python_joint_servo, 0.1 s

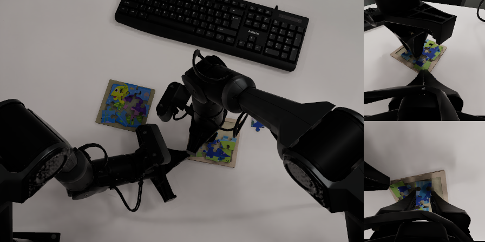R joints 42 123 -79 1 58 -26, 273 -48 18, -10 -5 -99, 91 -41 -7, 28. L joints -41 122 -22 26 -61 -1, 219 4 15, 35 -77 -53, -91 -42 0, 0. Camera 7 -9 852, 33 2 -94, 3 -100 -1
right.servo_j([0.739, 2.148, -1.383, 0.017, 1.008, -0.455])
right.gripper.move(0.028)
left.servo_j([-0.712, 2.124, -0.385, 0.461, -1.057, -0.010])
left.gripper.move(0.000)

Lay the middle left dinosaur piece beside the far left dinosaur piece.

right.servo_j([0.741, 2.138, -1.392, 0.018, 1.028, -0.453])
right.gripper.move(0.026)
left.servo_j([-0.713, 2.112, -0.391, 0.466, -1.013, -0.026])
